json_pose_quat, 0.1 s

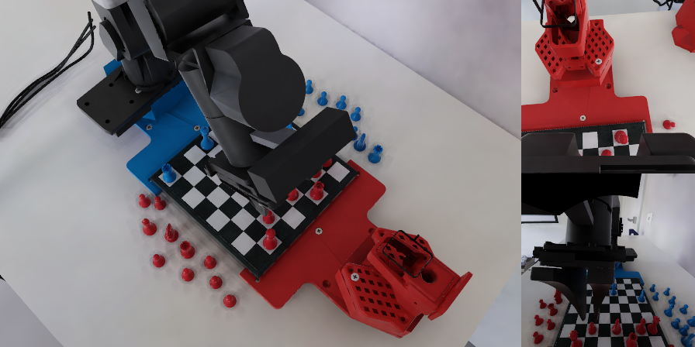R 241 -42 63, 59 -7 -80, -11 -99 1, 17. Camera 377 -208 560, -30 34 -89, 75 66 0
{"arm": {"position": [0.241, -0.042, 0.063], "rotation": [0.020, 0.948, -0.049, 0.313], "gripper": 0.017}}

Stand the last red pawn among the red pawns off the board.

{"arm": {"position": [0.239, -0.042, 0.058], "rotation": [0.021, 0.949, -0.053, 0.311]}}
